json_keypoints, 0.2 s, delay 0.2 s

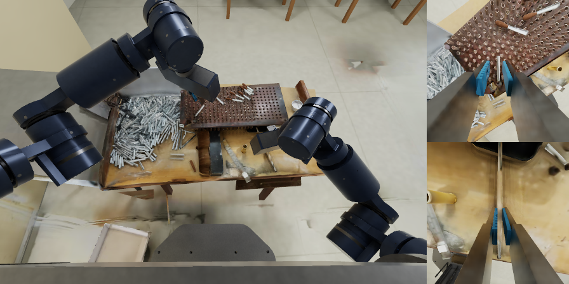R 478 -184 20, 24 7 -97, 27 -96 0, 8. L 593 45 140, 23 -14 -96, -55 -84 -1, 19. Base. Head 0 60. Camera 156 1 629, 50 0 -87, 0 -100 0
{"right": {"points": [448.9, -192.0, 135.8, 473.8, -170.3, 19.6, 481.2, -196.9, 19.5]}, "left": {"points": [565.2, 62.1, 255.7, 582.4, 29.0, 140.0, 603.6, 61.4, 140.3]}, "base": [0.0, 0.0, 0.000], "head": [0.000, 1.048]}

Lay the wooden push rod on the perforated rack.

{"right": {"points": [435.8, -196.3, 149.2, 461.7, -178.6, 32.9, 467.1, -197.8, 32.9]}, "left": {"points": [540.7, 70.5, 261.2, 553.1, 35.6, 145.5, 577.6, 64.2, 145.6]}, "base": [0.1, 0.0, 0.000]}
